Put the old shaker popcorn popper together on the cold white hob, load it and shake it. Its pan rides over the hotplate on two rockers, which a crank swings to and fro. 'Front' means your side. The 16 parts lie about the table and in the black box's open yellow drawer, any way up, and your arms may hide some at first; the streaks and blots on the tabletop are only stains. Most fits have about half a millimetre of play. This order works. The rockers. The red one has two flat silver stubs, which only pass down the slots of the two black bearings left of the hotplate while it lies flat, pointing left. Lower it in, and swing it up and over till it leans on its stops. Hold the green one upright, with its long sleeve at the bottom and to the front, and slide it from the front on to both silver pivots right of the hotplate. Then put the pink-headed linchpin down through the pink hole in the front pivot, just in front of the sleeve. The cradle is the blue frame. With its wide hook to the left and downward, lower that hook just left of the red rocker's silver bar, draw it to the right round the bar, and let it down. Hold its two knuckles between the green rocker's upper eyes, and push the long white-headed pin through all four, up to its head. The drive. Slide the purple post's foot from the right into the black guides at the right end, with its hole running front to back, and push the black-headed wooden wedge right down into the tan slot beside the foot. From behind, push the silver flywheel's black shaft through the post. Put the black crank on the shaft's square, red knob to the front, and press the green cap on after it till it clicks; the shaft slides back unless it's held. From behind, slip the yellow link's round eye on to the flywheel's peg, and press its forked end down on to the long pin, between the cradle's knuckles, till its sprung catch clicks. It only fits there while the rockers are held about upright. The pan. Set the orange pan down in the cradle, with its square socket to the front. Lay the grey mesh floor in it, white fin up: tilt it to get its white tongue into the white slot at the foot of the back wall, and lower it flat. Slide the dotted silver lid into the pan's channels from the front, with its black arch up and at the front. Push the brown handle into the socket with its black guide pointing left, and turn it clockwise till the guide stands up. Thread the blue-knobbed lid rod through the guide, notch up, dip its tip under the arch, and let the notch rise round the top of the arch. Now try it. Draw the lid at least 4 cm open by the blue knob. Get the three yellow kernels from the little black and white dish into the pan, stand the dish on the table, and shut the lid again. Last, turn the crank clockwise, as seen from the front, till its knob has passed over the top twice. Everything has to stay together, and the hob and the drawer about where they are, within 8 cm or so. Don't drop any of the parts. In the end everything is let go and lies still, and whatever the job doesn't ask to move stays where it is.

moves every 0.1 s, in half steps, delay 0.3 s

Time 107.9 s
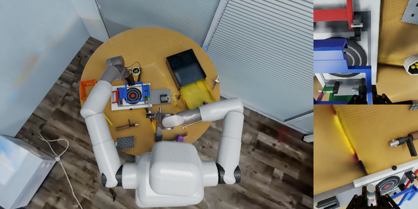C573 R490789322463585538407465490016e591710307 L465788375526596502490500599010e434699301

R502490526504506502490 L502502496
R502490526506506502490 L502502496
R502490526506506502490 L502502496
R502490526506504502490
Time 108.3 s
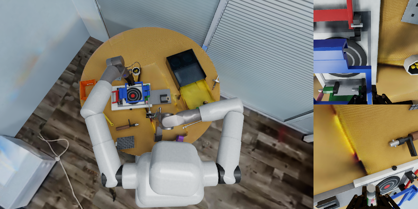C573 R490789322463585537407465490016e591710307 L465788375526596502490500599010e434699301

R502490526504504502490
R502490526504504502490
R502488526506504502490
R502488526506506502490
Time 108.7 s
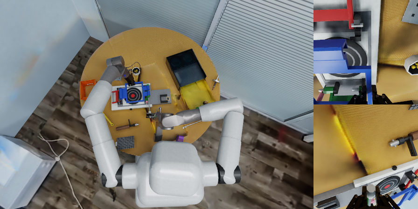C573 R490789322463585537407464490016e591710307 L465788375526596502490500599010e433699301

R502490526506506502490
R502490526506504502490
R502490526506504502490
R501492518504504500490
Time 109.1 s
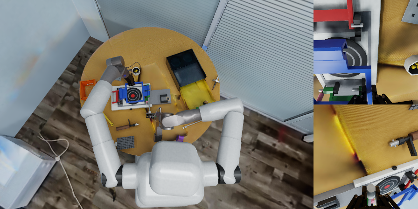C573 R490789322463585537407464490016e591710307 L465788375526596502490500599010e433699301

R501494512
R501494508502502500490
R502496504
R500498498
R500500494500500500490
R500500496
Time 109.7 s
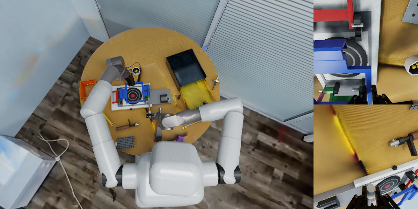C573 R490789322464585538407465490016e591710307 L465788374526596502490501600010e433699301

hold
hold
hold
hold
